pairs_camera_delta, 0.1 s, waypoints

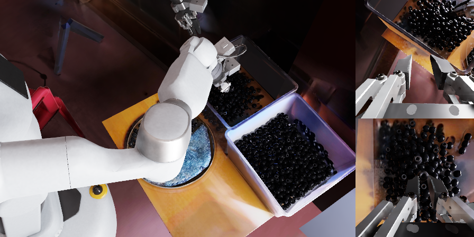R 166 -103 1123, 38 22 90, 56 71 -41, 15. L 66 -285 1095, 43 59 68, -35 81 -47, 31. Camera 1018, 0 -51 -86

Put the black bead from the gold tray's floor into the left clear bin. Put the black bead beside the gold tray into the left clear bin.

R: position x=+5 y=+7 z=+11 rotation rx=-0.3 ry=+0.5 rz=+0.7 grip=-15 | L: position x=+1 y=+0 z=+0 rotation rx=-0.1 ry=+0.0 rz=+0.2 grip=+1
